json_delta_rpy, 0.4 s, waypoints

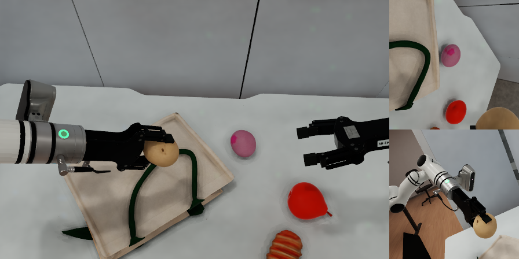R 365 -112 341, -6 96 -29, 90 -7 -42, 63. L 383 122 277, 27 -78 -57, 37 -46 81, 48. Camera 116 51 792, 51 2 -86, 4 -100 0

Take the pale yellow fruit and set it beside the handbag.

{"right": {"position": {"x": -4.4, "y": -19.7, "z": 9.4}, "rotation": {"roll": -0.6, "pitch": 0.0, "yaw": -0.4}, "grip": 1.00}, "left": {"position": {"x": 21.0, "y": 108.5, "z": -31.9}, "rotation": {"roll": 6.8, "pitch": 2.8, "yaw": 14.6}, "grip": 0.10}}
